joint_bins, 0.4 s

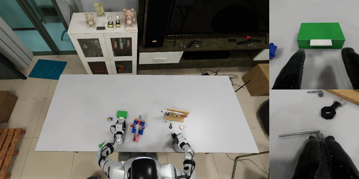R joints 21 -49 2 21 35 -7 39, 250 -286 12, 78 38 -50, 44 -90 1, 9. L joints -27 43 -77 15 -65 -25 37, 361 148 35, 96 -7 -26, -7 -100 0, 47. Camera 28 42 1169, 49 -1 -87, -1 -100 0

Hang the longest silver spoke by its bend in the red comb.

128 129 129 130 128 125 129 0 128 128 128 128 128 128 128 157
